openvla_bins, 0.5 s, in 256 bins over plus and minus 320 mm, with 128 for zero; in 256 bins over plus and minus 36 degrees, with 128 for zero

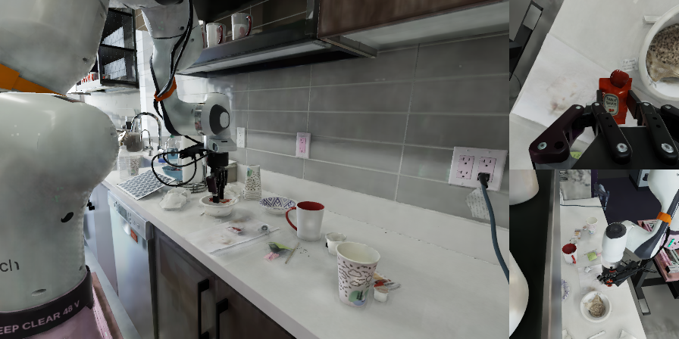R -126 98 919, -2 98 21, 26 -20 94, 37. Camera 396, 3 -98 -21

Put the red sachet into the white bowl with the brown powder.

125 134 163 128 128 128 77
